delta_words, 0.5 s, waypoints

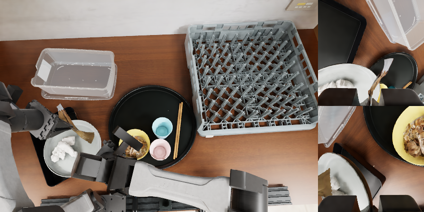R -211 648 54, -42 81 40, 69 58 -44, 5. L -282 586 159, 21 92 32, 56 -38 73, 5. Camera 794, 0 93 36, 100 0 0

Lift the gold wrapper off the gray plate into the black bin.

R left 1 up 1 tipaway 0 close 5 L left 157 down 5 near 26 tipaway 6 cw 22 tipleft 9 close 5
